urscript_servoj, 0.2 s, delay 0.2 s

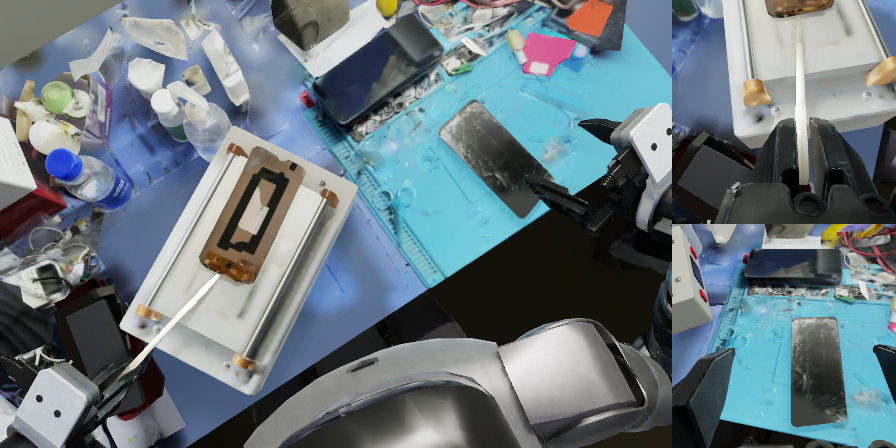R joints 14 -37 -65 -48 9 78 86, 169 -274 182, 74 33 -59, 37 -93 -6, 81. L joints 74 66 59 -33 -50 3 -58, 130 210 148, 37 -64 -68, -86 -50 0, 7. Camera 90 3 724, 17 -7 -98, -37 -93 0
servoj([0.2508, -0.6417, -1.1389, -0.8386, 0.1530, 1.3560, 1.4935]) # right
rq_move(0) # right
servoj([1.2888, 1.1507, 1.0266, -0.5809, -0.8686, 0.0456, -1.0062]) # left
rq_move(233) # left

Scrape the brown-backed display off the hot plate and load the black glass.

servoj([1.2662, 1.2617, 1.0270, -0.6581, -0.9362, 0.1555, -0.8607]) # left
rq_move(255) # left
